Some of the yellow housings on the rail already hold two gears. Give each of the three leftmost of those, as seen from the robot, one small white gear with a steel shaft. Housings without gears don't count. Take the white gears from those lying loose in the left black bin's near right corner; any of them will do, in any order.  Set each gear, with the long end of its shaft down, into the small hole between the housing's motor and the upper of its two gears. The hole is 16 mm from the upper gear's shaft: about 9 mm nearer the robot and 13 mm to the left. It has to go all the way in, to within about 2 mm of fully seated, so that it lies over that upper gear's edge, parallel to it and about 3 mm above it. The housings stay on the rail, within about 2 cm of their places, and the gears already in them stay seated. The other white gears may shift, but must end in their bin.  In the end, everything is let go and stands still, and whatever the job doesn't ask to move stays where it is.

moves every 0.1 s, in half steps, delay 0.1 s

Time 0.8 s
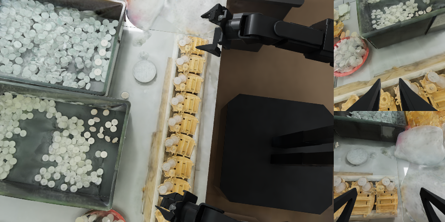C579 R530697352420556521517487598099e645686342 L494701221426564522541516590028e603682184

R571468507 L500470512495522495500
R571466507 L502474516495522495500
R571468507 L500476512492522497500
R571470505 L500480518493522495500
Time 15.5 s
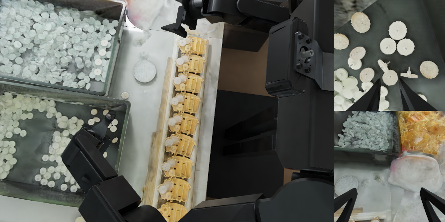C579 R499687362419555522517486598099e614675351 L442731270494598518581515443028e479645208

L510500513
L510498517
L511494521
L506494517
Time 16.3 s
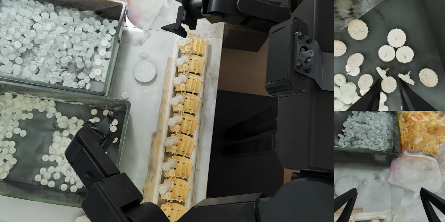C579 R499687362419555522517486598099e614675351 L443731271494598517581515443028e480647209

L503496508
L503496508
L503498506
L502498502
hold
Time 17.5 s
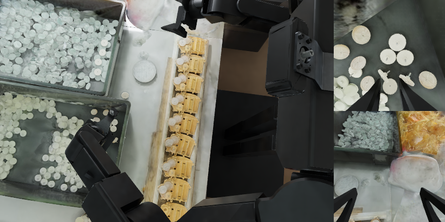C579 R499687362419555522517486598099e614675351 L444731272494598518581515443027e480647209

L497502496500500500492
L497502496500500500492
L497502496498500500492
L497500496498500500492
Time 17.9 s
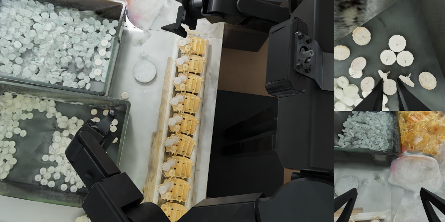C579 R499687362419555522517486598099e614675351 L444731273495598519581515443020e480647209

L498500498500500502495
L498500498500500502495
L500500500500500500506
hold
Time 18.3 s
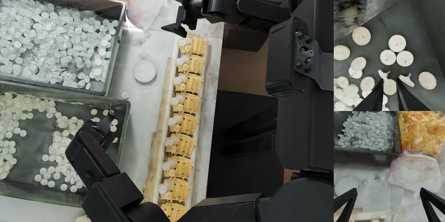C579 R499687362419555522517486598099e614675351 L444731273495598519581515443019e480647209

hold
hold
L500480498
L502458498
L510434501509488495500
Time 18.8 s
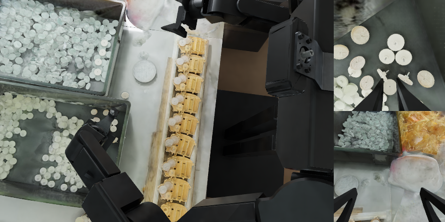C579 R499687362419555522517486598099e614675351 L445728273495598517581514442019e481647207

L512426486513472492500
L515428474517466492500
L527436472517466490500
L525432475517466492500
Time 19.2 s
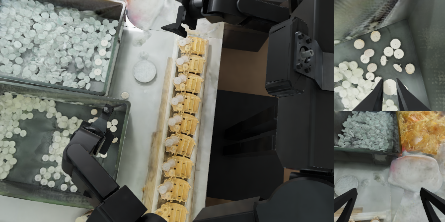C579 R499687362420555522517486598099e614675351 L449714270498597525592511463019e487650197

L521426477520468495500
L532432469520468495500
L541440462518468498500
L553458457518470498500
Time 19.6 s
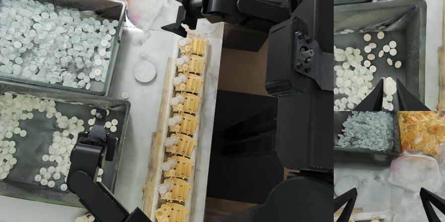C579 R499687362420555522517486598099e614675351 L454701265494593536599510490019e497652183

L559466458520472497500
L540480470512484500500
L540488468512482500500e567514457
L543490462516472502500
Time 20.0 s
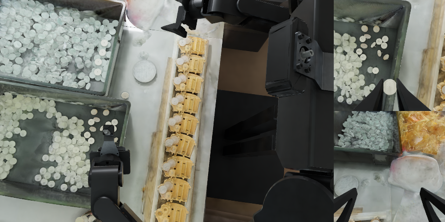C579 R498687362419555522517486598099e614675351 L461696258488589544599509509019e510654171

L546498466512482500500
L545502458508482501500
L539492461517472504500
L543500462508482501500
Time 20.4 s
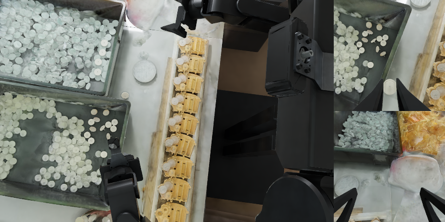C579 R498687362420555522517486598099e614675351 L469696251479583552596507528019e524656164

L547508459506482501500
L535496461515472508500
L546506464508482501500
L547512461506482501500
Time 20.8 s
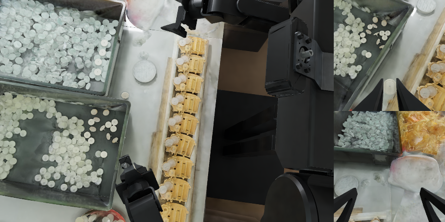C579 R498687362419555522517486598099e614675351 L479699243472580553591504542020e540654157

L535500461515472510500
L548510466508482501500
L548514465506482501500
L535502461513472510500
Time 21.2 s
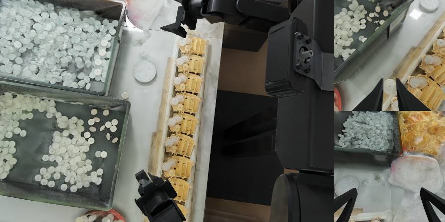C579 R498687362419555522517486598099e614675351 L484699238457572554581505558020e555650153

L546514466506482501500
L546516468506482503500
L533502459512472515500
L546514468506480501500
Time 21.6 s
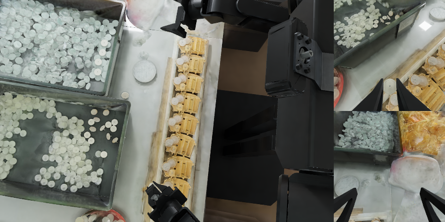C579 R498687362419555522517486598099e614675351 L491701229443565550569505572020e568647151

L543516476506484501500
L525500477512480513500
L542514468509478505500
L528514482504486499500
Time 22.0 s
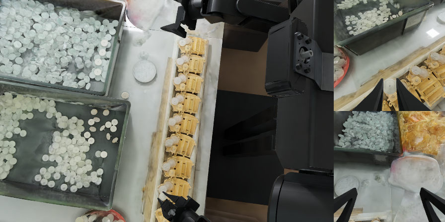C579 R498687362419555522517486598099e614675351 L500703224436561547560502580020e579643151

L514508484502488504500
L512504482503488508500
L522512481502488502500
L520514483502490500500
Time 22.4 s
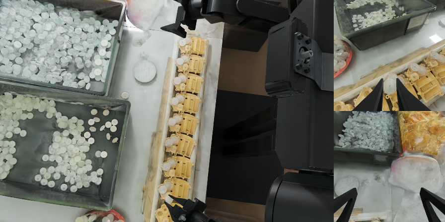C579 R498687362419555522517486598099e614675351 L502703222431557544555501584020e585642153

L510510483500490502500
L512510484500490502500
L514510486502492502500
L514512484502492502500
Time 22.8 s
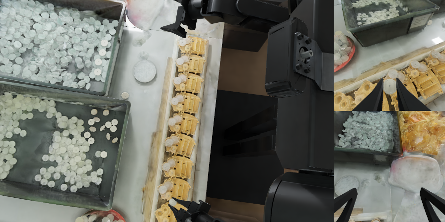C579 R498687362419555522517486598099e614675351 L505704220427555541550500587020e590641154

L510512485500492500500
L507510489
L503506494
L501504496
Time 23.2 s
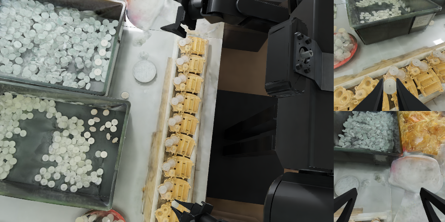C579 R498687362419555522517486598099e614675351 L506705219426554540547500588020e592641155

L501506496
L501504496
L501506496
L502504498
hold
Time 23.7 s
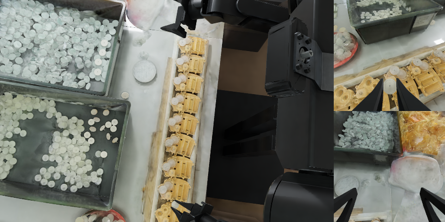C579 R498687362419555522517486598099e614675351 L506705218426555539547500588020e592641156

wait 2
L489510511502502502500
L477518521506502503500
L467524526508502503500
L471522526508502503500
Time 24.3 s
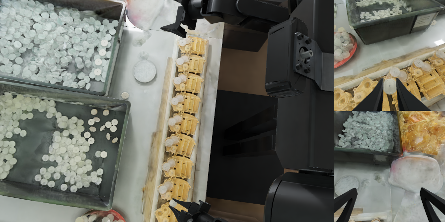C579 R498687362419555522517486598099e614675351 L502708220425553540547499588020e591645157

L480520521506502501500
L488520514
L491518509
L495518507
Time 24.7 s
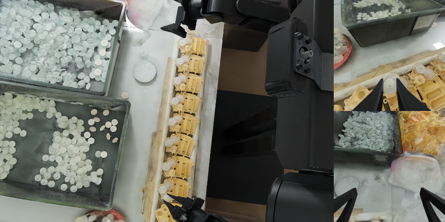C579 R498687362419555522517486598099e614675351 L500711222425551542547498588020e588649159

L495514507
L495514507
L493512507
L495512507
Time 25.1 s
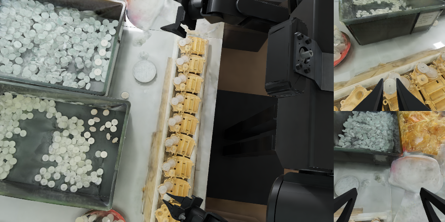C579 R498687362419555522517486598099e614675351 L499714222425551542547497588020e588651160

L495510507
L495506507
L495502507
L497500506
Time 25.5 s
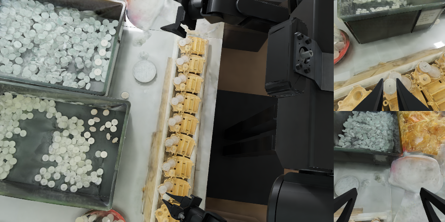C579 R498687362419555522517486598099e614675351 L499716222425552541547497588020e587652160

L497498506
L497498506
L497498504
L499500504
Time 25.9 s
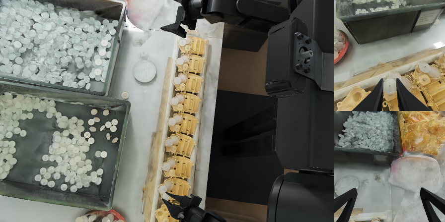C579 R498687362419555522517486598099e614675351 L499715223425551542547497588020e587652160

hold
hold
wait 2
L500504500
L498510500
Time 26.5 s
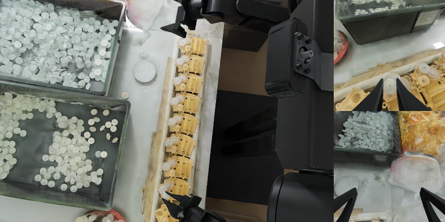C579 R498687362419555522517486598099e614675351 L499715223425551542548497588020e587653161

L498514500
L498514500
L500512500
L500512500
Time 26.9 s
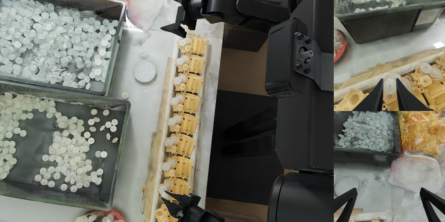C579 R498687362419555522517486598099e614675351 L498717224425551542548497588020e586654161

L500510500
L500510500
L500510500
L498510500
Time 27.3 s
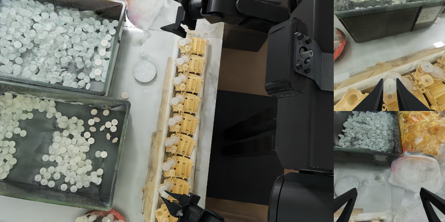C579 R498687362419555522517486598099e614675351 L498719224425551542548497588020e586654162

L500506500
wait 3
L502504500
L502506500
L502506500
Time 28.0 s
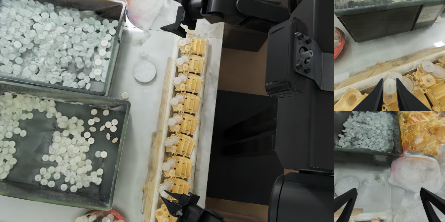C579 R498687362419555522517486598099e614675351 L498720224425551542548497588020e586655162

hold
hold
hold
L498504500
L498506500
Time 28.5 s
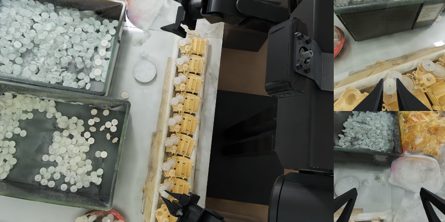C579 R498687362419555522517486598099e614675351 L498720224425551542548497588020e586655162

L498506500
L500506500
L500504500
L500504498
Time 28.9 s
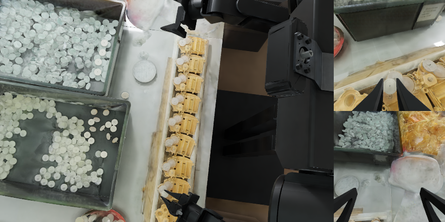C579 R498687362419555522517486598099e614675351 L498721224425551542548497588020e585656163

L502504498
L502504498
L502504498
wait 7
L500502500500500500514
L500502500500500500510
L500484500500500500506
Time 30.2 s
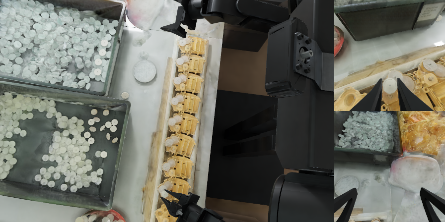C579 R498687362419555522517486598099e614675351 L498722223425551542547497588029e586656163

L498462502
L476444519499496494500
L458436532494490487500
L436426551496488488500
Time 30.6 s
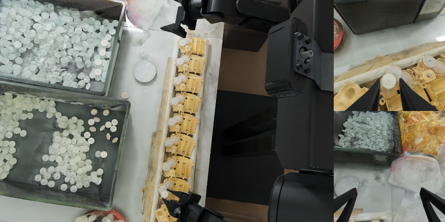C579 R498687362419555522517486598099e614675351 L498720224430563535544498590029e584658164

L430428563498488488500
L449444555501492492500
L450448551501490490500
L449456545496488482500
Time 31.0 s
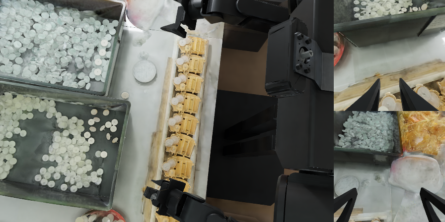C579 R498687362419555522517486598099e614675351 L488713230438574524534498594029e576667171

L448450551503492492500
L446448549501490492500
L453460542495486480500
L450460553502492488500
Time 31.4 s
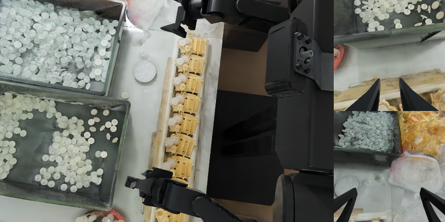C579 R498687362419555522517486598099e614675351 L479707239448584516525497597029e564677181

L445464545502490488500
L452484536497486476500
L449482543500490486500
L445482545500490486500
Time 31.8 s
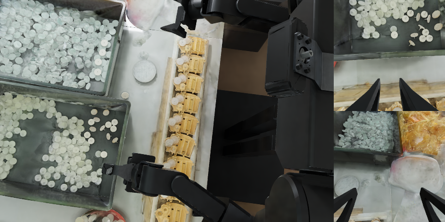C579 R498687362419555522517486598099e614675351 L469701248456589513517494598029e544681192

L453498538497486474500
L449496541502490482500e292408438
L439494510484498488500e291378442
L443510513489488475500
